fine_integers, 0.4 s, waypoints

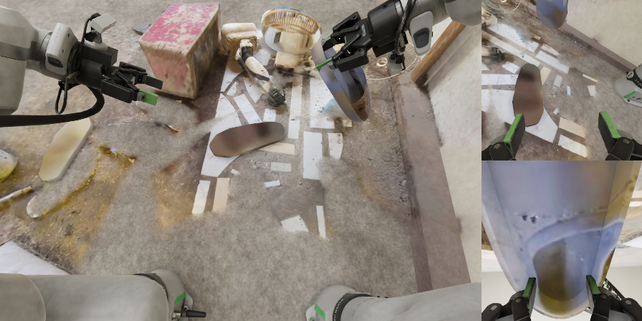R 557 -139 297, 3 77 -64, -100 4 0, 62. L 442 233 285, 1 -89 -46, -88 -23 43, 90. Camera 72 -2 700, 44 7 -90, 8 -100 -4
55689,-13879,29701,-16677,17253,7720,6192,44180,23342,28505,18244,-10730,6591,9038

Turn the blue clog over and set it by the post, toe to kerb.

58960,-15718,24442,-18456,19450,5842,2748,42576,30563,26830,20722,-9841,4743,9030
